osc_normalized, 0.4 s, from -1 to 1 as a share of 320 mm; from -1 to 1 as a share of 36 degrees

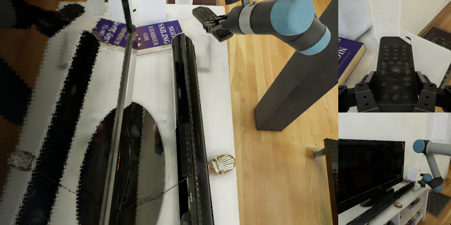R 434 8 60, 46 -64 -62, -81 -58 0, 52. Camera 535 595 542, 4 -46 -89, -100 -7 -1

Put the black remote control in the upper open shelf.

[-0.195, 0.178, -0.031, 0.002, 0.056, 0.055, 0.17]
